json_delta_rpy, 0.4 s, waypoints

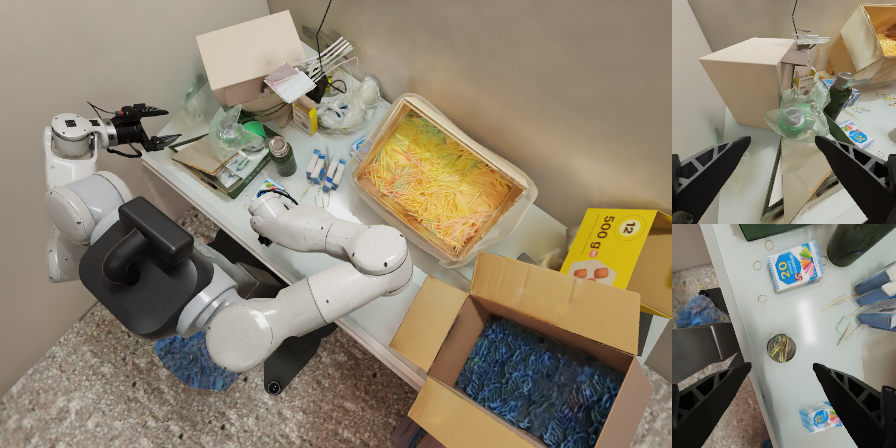R 212 -52 140, 1 5 -100, 96 -27 0, 81. L 252 406 232, 75 -31 -58, -37 -93 0, 82. Camera 153 -295 1231, 16 12 -98, 60 -80 0

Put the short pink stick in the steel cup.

{"right": {"position": {"x": -1.1, "y": -0.5, "z": 3.2}, "rotation": {"roll": 0.1, "pitch": 0.1, "yaw": -0.1}, "grip": 1.00}}
